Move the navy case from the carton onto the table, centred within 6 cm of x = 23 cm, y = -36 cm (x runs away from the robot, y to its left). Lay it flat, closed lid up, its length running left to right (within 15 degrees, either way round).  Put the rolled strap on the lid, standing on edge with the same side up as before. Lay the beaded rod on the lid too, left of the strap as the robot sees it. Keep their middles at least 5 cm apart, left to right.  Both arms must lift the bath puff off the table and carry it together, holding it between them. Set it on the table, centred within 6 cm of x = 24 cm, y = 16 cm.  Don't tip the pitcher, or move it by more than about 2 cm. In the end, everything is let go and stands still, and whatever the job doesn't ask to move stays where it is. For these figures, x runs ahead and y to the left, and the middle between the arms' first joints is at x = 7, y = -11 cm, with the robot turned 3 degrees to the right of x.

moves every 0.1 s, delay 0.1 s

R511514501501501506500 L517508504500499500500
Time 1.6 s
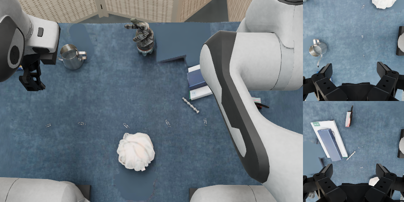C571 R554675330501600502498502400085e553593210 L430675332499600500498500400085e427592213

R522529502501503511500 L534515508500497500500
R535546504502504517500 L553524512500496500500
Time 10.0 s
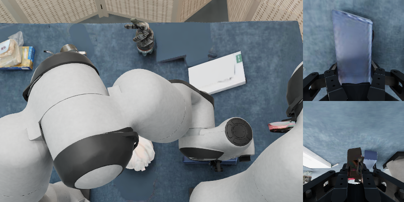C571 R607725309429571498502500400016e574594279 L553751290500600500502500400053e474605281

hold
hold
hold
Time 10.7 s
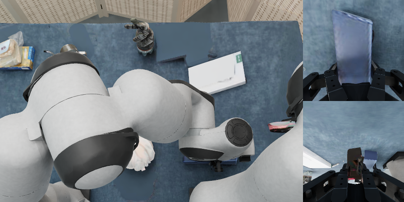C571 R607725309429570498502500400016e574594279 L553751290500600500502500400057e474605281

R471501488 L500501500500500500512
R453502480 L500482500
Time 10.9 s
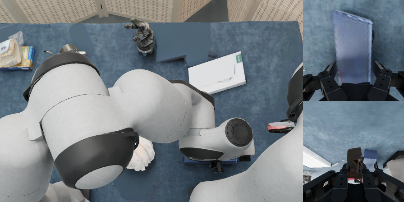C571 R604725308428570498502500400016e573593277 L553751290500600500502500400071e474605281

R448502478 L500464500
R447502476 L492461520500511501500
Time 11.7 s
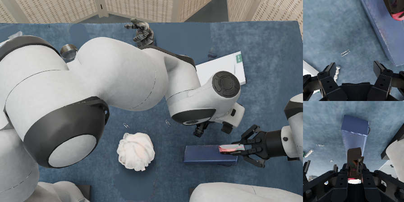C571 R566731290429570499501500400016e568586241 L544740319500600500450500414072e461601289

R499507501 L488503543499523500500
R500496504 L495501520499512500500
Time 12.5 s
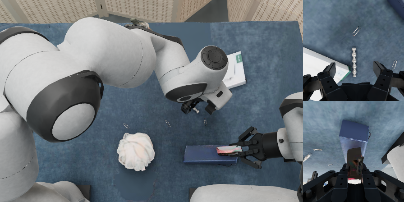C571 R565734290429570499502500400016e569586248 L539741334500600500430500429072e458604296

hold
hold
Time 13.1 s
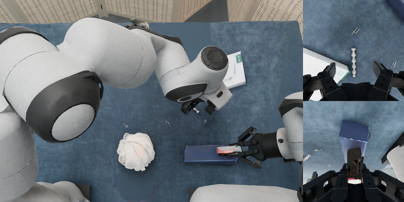C571 R565734290429570499502500400016e569586248 L539741333500600500429500429072e458604295

hold
R500505500 L500499500500500500460
R500510500 L500499500500500500460
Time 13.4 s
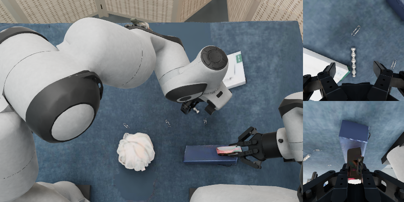C571 R565734290429570498502500400016e569586249 L539741333500600499429500429070e457604295

R500511500 L500514501500500500461
R500508501 L500528501500500500472
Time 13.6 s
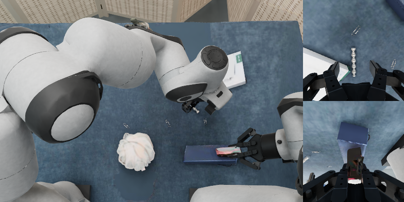C571 R565737290429571498502499400016e569586252 L539741333500600499429499429054e458604296

R501503502 L502531501501500500481
R501501502 L503522502501500500491
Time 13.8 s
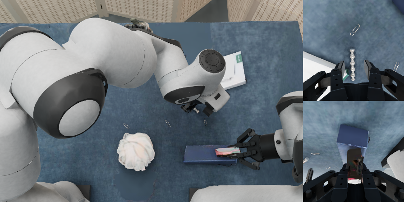C571 R565738290429571498502499400016e569587256 L538748333500600499429499429034e459607298

L503506503
L501501502
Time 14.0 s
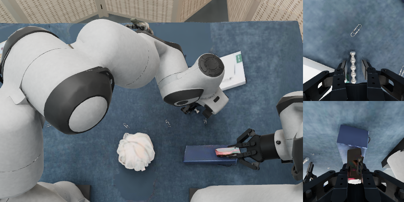C571 R565738290429570498502500400016e569587256 L539751333500600499429499429030e461609299

L500502501
hold
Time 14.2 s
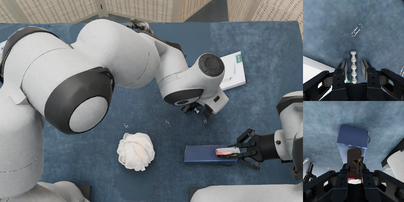C571 R565738290429570498502500400016e569587256 L539751333500600499429499429030e461609299

hold
hold
hold
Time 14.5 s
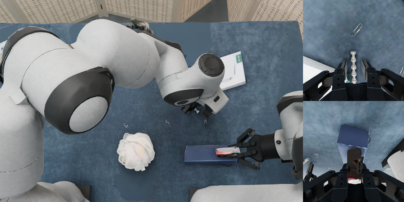C571 R565738290429570498502500400016e569587257 L539751333500600499429499429030e461609299

hold
hold
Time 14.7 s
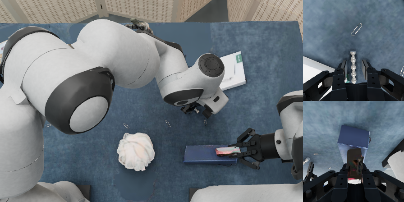C571 R565738290429570498502500400016e569587257 L539751333499600500429499429030e461609299

hold
hold
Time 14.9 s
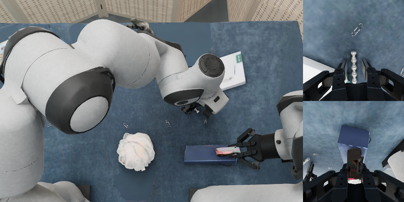C571 R565738290429570498502500400016e569587257 L539751333499600500429499429030e461609299

hold
R500500500500500500533 L501500500500500500470
R500500500500500500533 L501499500500500500470
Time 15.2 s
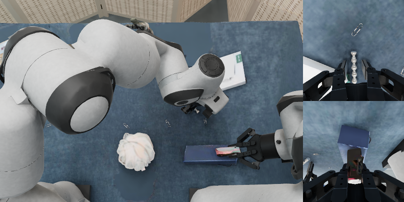C571 R565738290429570498502500400016e569587257 L539751334500600500429499429028e461610299

R500500500500500500532 L500500500500500500474
R499500499500500500523 L499500500500500500484
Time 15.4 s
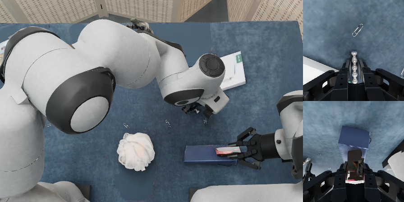C571 R565738291429571499502500400029e569587257 L539751334500600500429500429013e461610299

R506488499500500500515 L499500500500500500490
R513477499500500500506 L499500500500500500490
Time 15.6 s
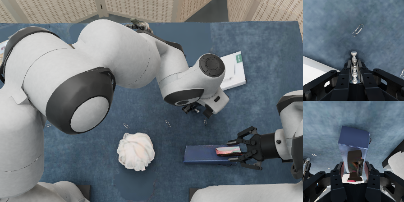C571 R566738290429571498502500400045e569586255 L539751334500600500429500429010e461610299

R520467501 L494487495500500500490
R521467499499500500500 L490474490
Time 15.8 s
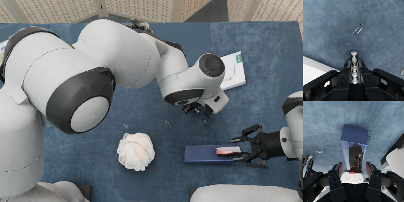C571 R569732291430571499502500400048e569586247 L539751334500600500429500429010e461609299

R521468508492498496500 L493460477500492500490
R523466519487497493500 L499457467499484500490
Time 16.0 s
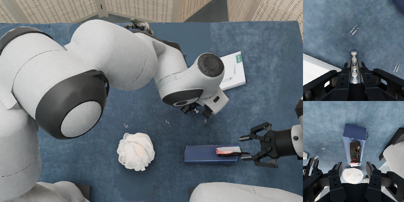C571 R573726292430572498502499400048e568586238 L538745331500600500431500427010e459605295

R520470526485496492500 L506473449499476500490
R517476524484496492500 L507488440500470501490
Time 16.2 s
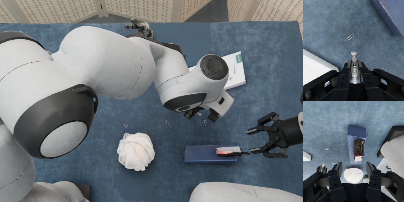C571 R578719297435575489504489401048e567586237 L539736324500600500443500418010e457599288

R509490511491498495500 L507497436500468500490
R503496502497499499500 L508495439500467500490
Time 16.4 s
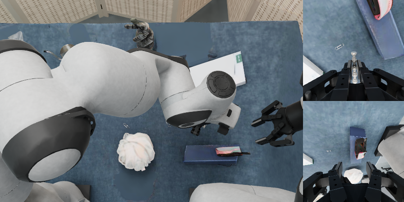C571 R581715302439577480506479402048e566586241 L541735310500600500464500407010e458596281

R500501494 L504502451500472500490
R500500497 L504513457500477500490
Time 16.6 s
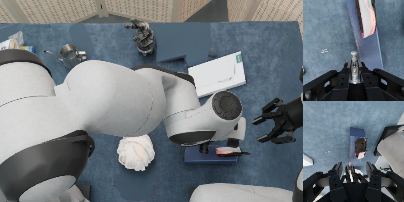C571 R581715302439577479505478403048e566586243 L543734298500600500487500401010e459594276

L502519478500488500490
L500518496
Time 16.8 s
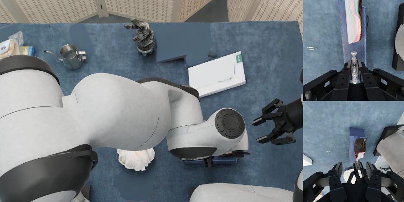C571 R581715302439577479506478403048e566586243 L544737290500600499501499400010e461594274

L500511506
L501508502
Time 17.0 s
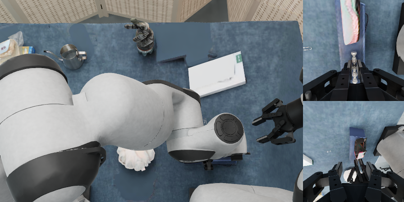C571 R581715302439577479506478403048e566586243 L543741290500600500502500400010e464596275

L501503497
L501501498
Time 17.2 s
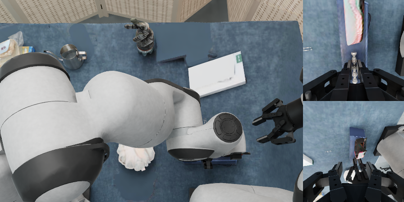C571 R581715302439577479505478403048e566586243 L544742290500600500502500400010e464597276

hold
hold
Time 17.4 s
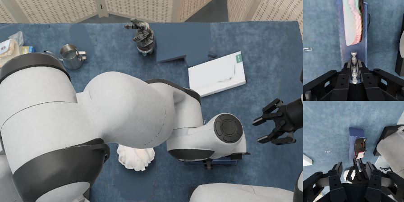C571 R581715301439577479505478403048e567586242 L544742290500600500502500400010e464597276

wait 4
R500500500500500500482 L500501499500500500520
R500500500500500500482 L500501499500500500520
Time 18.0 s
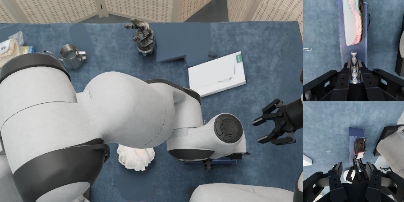C571 R581715301439577479506478403046e567586242 L544742290500600500502500400011e464597276

R500500500500500500485 L500501499500500500519
R500500500500500500494 L500500501500500500509
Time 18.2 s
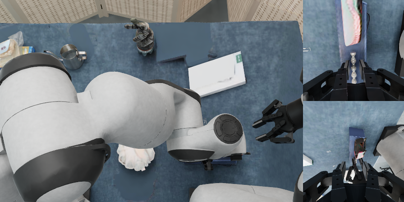C571 R581715301439577479506478403033e567586242 L544742290500600500502500400025e465597276

R484505500497499498500 L499481501
R467509501493499495500 L499462501
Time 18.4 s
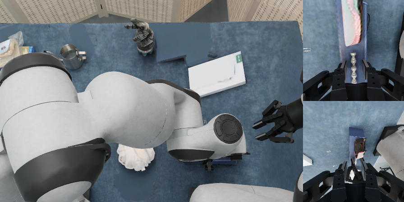C571 R580715301439577479505477403030e566586242 L544742290500600500502500400030e464596275

R448515503490497493500 L478455508495499498500
R443517504488497492500 L457463516490498496500
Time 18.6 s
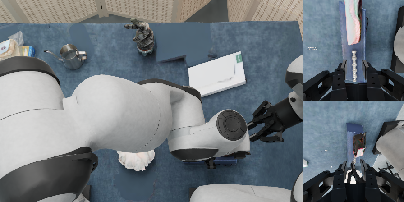C571 R572717301443578473506471405030e565585242 L544733290500600499502499400030e459593271

R442517505488498493500 L440483524486498494500
R442517505488498493500 L441488524486498493500
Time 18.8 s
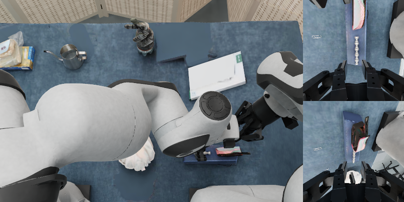C571 R560720301448578464506462408030e564585244 L533727295504600491504491400030e451588264

R442517505488498493500 L444490517485498493500
R442517505488497493500 L442490519485498492500
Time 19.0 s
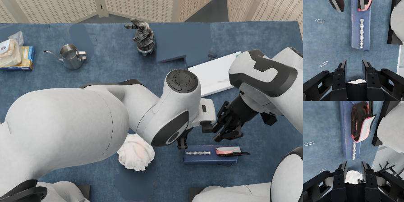C571 R548723301453577457505453412030e561585250 L521725299509598481505480402030e445586259

R441517506488497493500 L439494517484498492500
R441516506488498493500 L439498513484498492500
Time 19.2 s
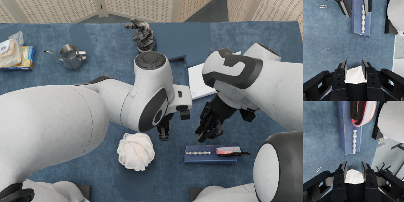C571 R535727301459575449505445416030e557586258 L508723303515594471506469405030e441585256

R447515506489498494500 L439503507485498492500
R452513505490498495500 L439505504485498492500
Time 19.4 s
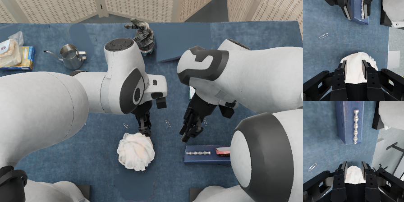C571 R524730301464573442503438421030e551587267 L495723306521589460506458409030e439584257

R474507504494500498500 L440510497485498492500
R492502503 L440515495485498493500
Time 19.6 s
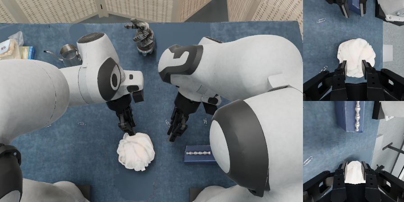C571 R515733302468570437502433425030e546589273 L482725306527583451505448414030e436585260

R503498501 L446519490486498494500
L452518488488499494500
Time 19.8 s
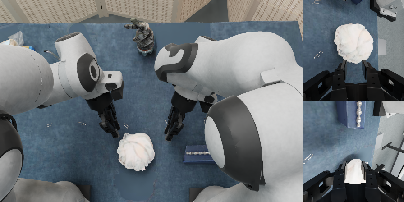C571 R514733302467570437501433426030e545590275 L470728304532576443504439421030e434586267

R498501499 L475509493494500496500
R498501499 L494501499
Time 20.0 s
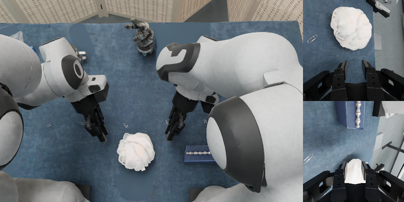C571 R515732302467570437501433426030e546590274 L461732301535570438502433426030e432587274

L505496501
L503498499
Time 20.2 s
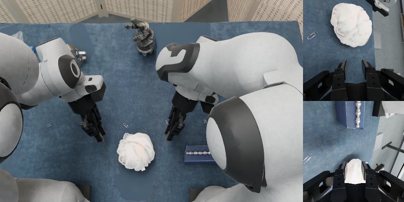C571 R515732302467570436501433426030e546590274 L460732301535570438501433426030e432588275

hold
hold
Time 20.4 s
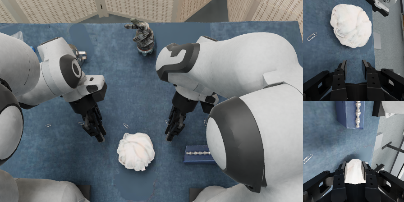C571 R514732302467570436501433426030e546590274 L461732301535570438502433426030e432588275

hold
hold
hold
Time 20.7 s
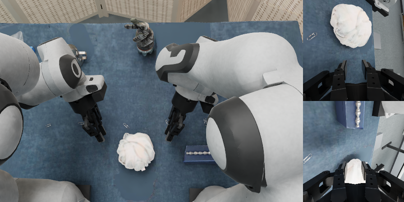C571 R514732302467570436501433426030e546590274 L461732301535570438502433426030e432588275

hold
hold
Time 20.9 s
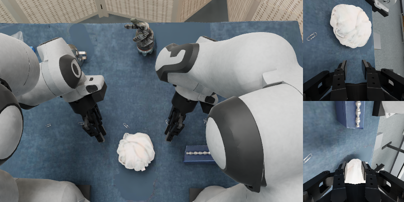C571 R514733302467570436501433426030e546590274 L461732301535570438501433426030e432588275

hold
R493511491 L506512490
R486522482 L512524481
R482527478 L516529478
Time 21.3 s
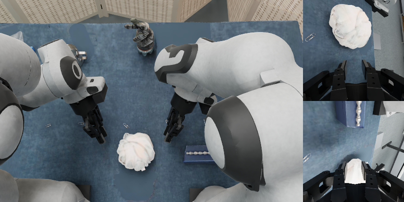C571 R513735300467569436501433426030e544590276 L462734299536570438501433426030e432588276

R483521483 L517524484
R485511491 L515513492
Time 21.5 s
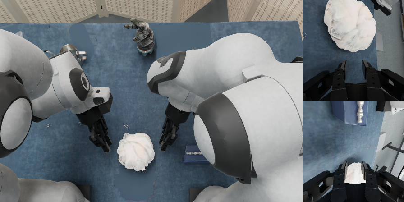C571 R509741295467570436501433426030e541592278 L466740294535569437501433426030e434590280

R488508493 L513510493
R494504496 L507505497
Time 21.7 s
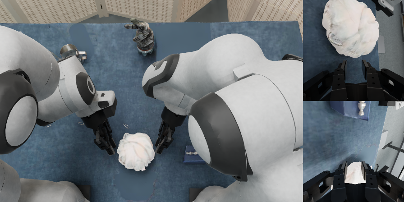C571 R506743293467570436501433426030e540593279 L469743292536570438501433426030e435591282

R498501499 L502502500
hold
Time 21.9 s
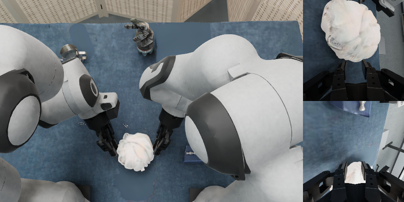C571 R505744293467570436501433426030e539593280 L470743292535570438501433426030e436591283

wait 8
R499500500 L502500500
R497495500 L503495500
R496490500 L505490500
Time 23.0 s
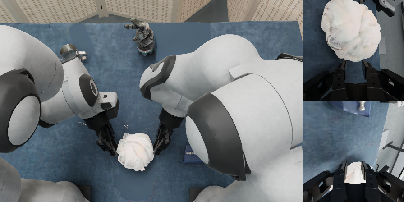C571 R505743293467570436501433426030e539593279 L470743292535570438501433426030e436591283

R494478500 L505478499
R494471499 L505470498
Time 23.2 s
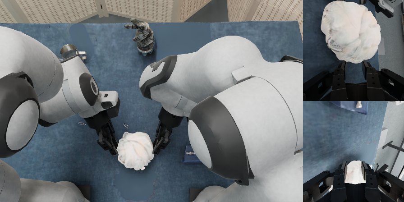C571 R504741293466570437501433426030e540592277 L471741292535570438501433426030e436590280

R495480499 L504479499
R495493499 L505493501
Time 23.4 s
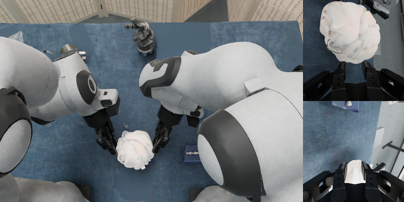C571 R504735293467570437501434425030e542590272 L471735292535570438501433425030e435587274

R495502498 L506503501
R493501500 L508502501
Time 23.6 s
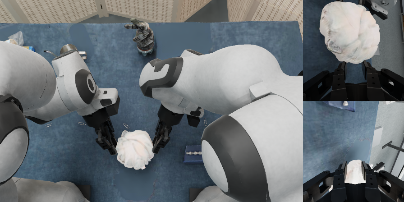C571 R504734293467570437501433426030e543589271 L471734292535570437501433426030e435587272

R493499500 L507500502
R493498499 L507499502
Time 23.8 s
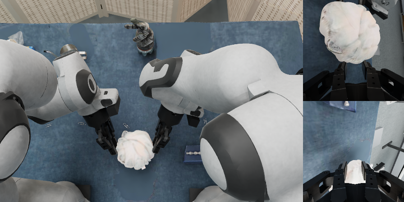C571 R504735293467570437501433426030e543589271 L471735292535570437501433426030e435587273

R493498499 L507499502
R493498499 L507499502
R492498499 L507499502
R493498499 L507499502
R493498499 L507499502
R493498499 L507499502
R474493498 L488494502
R455488498 L469489501
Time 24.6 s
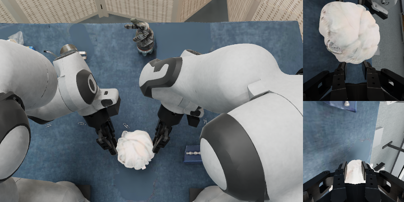C571 R503735293467570437501433425030e543589271 L471735291534570437501433426030e435587272

R438485497 L452485501
R437486497 L451486501
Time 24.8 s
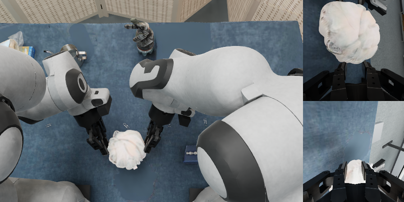C571 R494732293468571437501434425030e541589270 L461732291534570437501433426030e432586269

R439490498 L453491501
R438493498 L453494501
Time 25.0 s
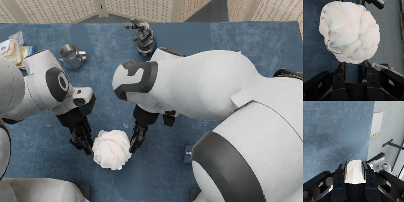C571 R483730292468570437501434425030e538589270 L450730291535570437501433426030e429585265

R437496498 L452496500
R437497498 L452497501
